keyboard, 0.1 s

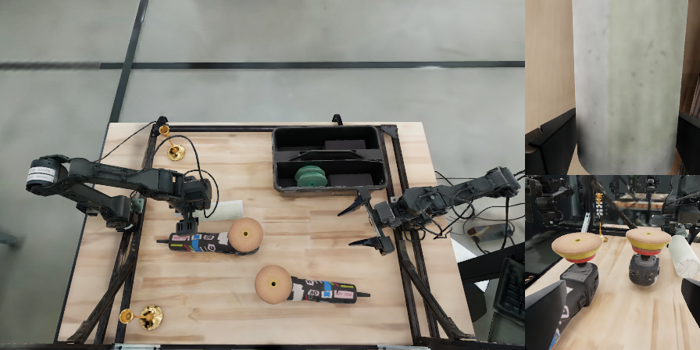R 225 849 234, -95 14 -27, -28 0 96, 79. L -225 984 323, 18 98 0, 10 -1 -99, 58. Camera 1040, -1 91 42, 100 1 0

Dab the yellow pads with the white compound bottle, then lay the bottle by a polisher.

L> d1 f3 x17
